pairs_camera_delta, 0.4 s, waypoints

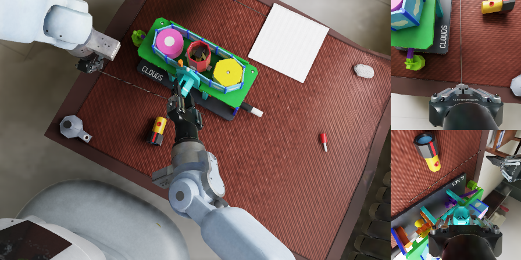R -32 -100 1021, -9 -78 62, -62 -44 -65, 37. L -245 -163 1108, 0 15 99, -41 90 -14, 0. Camera 1118, 0 -15 -99

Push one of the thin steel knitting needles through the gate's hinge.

R: position x=+0 y=+0 z=+0 rotation rx=+0.0 ry=-0.1 rz=-0.1 grip=-37 | L: position x=-2 y=+5 z=+22 rotation rx=-0.2 ry=+0.3 rz=-0.1 grip=+12
